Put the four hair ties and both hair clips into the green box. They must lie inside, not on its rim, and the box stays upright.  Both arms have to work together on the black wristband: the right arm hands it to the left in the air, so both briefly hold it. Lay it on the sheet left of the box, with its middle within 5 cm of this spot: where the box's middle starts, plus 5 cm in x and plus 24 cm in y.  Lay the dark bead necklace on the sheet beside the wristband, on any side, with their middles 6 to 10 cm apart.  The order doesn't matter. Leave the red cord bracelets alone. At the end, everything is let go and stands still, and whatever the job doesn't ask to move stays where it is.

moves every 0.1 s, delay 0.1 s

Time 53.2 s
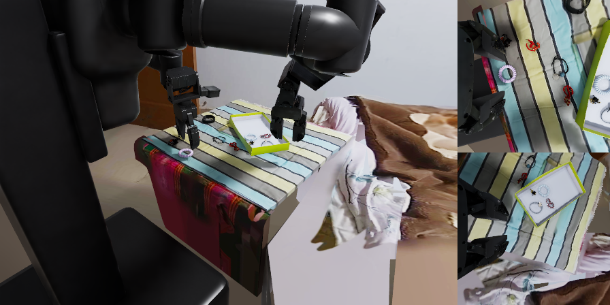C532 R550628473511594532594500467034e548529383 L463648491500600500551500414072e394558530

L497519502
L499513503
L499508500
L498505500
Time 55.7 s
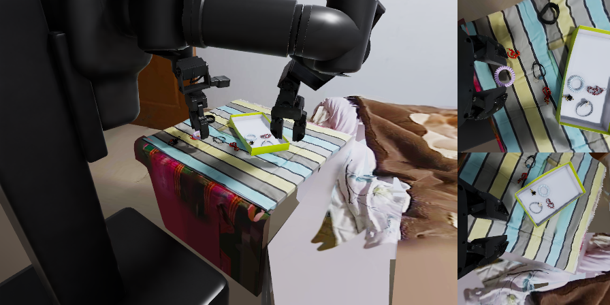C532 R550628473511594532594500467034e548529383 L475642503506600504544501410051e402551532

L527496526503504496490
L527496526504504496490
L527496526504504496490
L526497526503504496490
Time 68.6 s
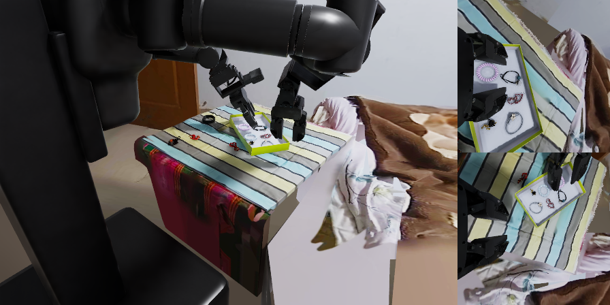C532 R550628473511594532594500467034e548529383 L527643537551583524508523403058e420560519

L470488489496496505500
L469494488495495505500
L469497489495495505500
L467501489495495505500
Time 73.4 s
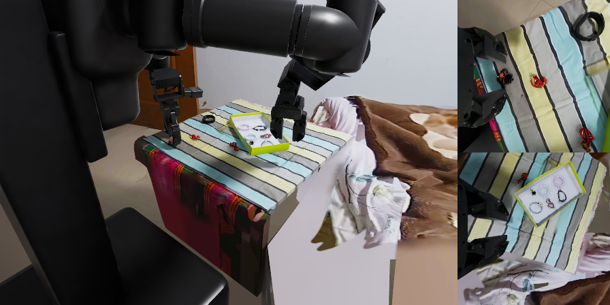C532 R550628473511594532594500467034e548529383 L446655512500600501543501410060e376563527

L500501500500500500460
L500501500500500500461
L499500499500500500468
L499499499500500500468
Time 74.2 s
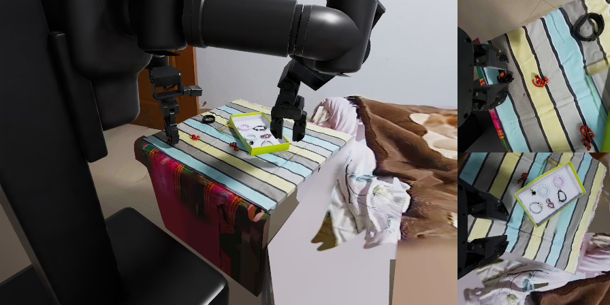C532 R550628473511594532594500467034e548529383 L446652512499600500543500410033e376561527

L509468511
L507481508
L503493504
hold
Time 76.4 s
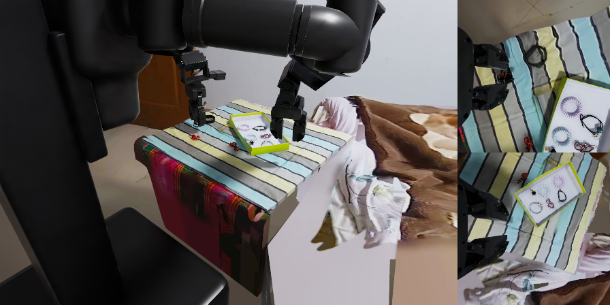C532 R550628473511594532594500467034e548529383 L469649538500600500550499413033e402555530

L503505504
L502505503
L502506503
L502507503e505495501
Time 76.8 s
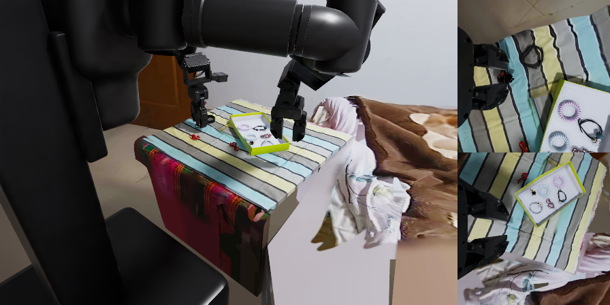C532 R550628473511594532594500467034e548529383 L470651540500600499550499414033e405555529

L502506504e504495501
L502505504
L501505502501500500518
L500506501501500500518
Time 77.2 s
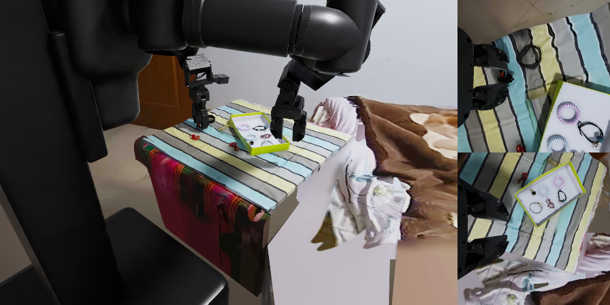C532 R550628473511594532594500467034e548529383 L471653541500600500550500414033e407554529

L500504500500500500516
L499503499500500500507
L499502499
L499502500
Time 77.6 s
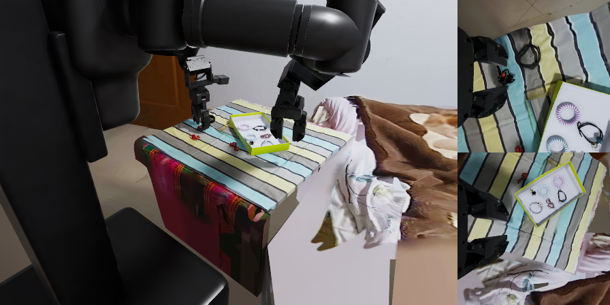C532 R550628473511594532594500467034e548529383 L471654541500600500550500414049e408554529

hold
hold
L498495500
L497489500500499501500
L496474498
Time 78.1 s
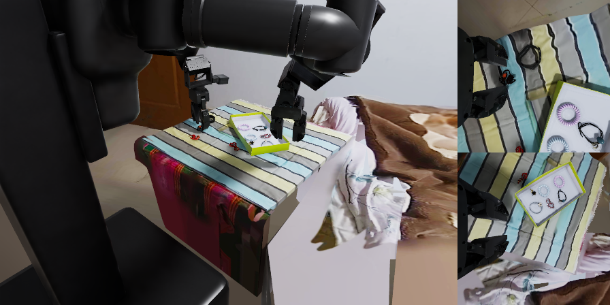C532 R550628473511594532594500467034e548529383 L471653541500600500551500414049e406554529

L495462496
L493458493
L490459489
L491470490
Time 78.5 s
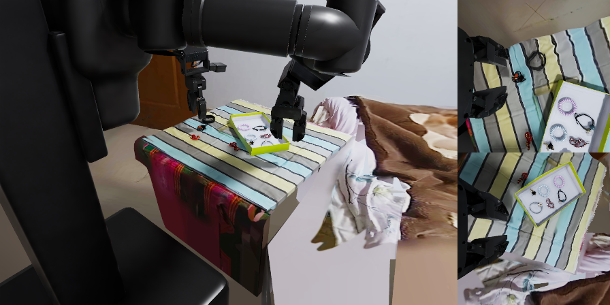C532 R550628473511594532594500467034e548529383 L467638538499600500551501414049e400551532

L493480493
L496491497
L499497499
hold
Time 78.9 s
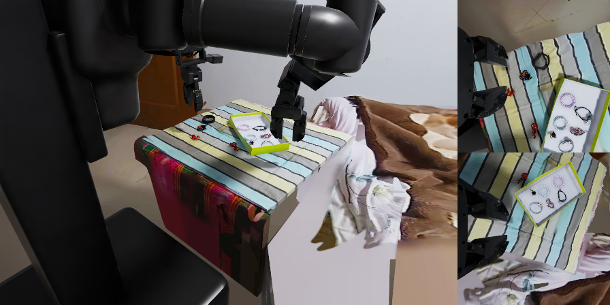C532 R550628473511594532594500467034e548529383 L465631536500600500551500414049e395549534

hold
hold
hold
hold
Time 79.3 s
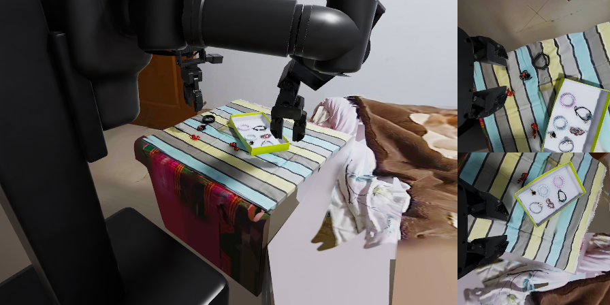C532 R550628473511594532594500467034e548529383 L465631536499600500551500414049e395549534

hold
hold
hold
hold
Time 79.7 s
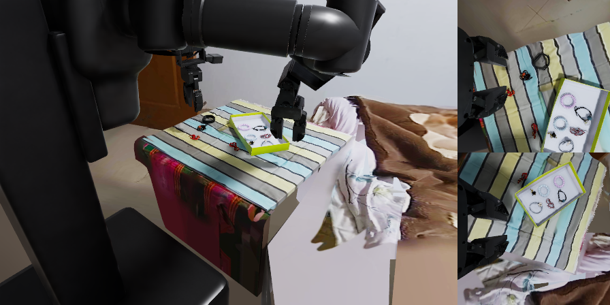C532 R550628473511594532594500467034e548529383 L465631536499600500551500414049e395549534

hold
hold
hold
hold
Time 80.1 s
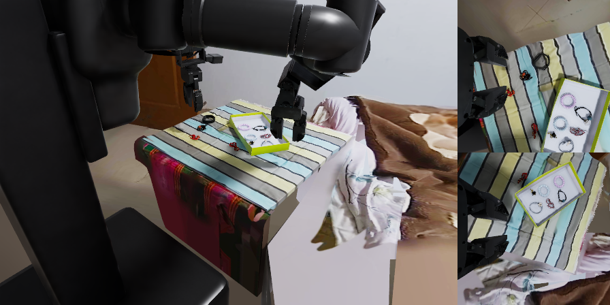C532 R550628473511594532594500467034e548529383 L465631536499600500551500414049e395549534

done
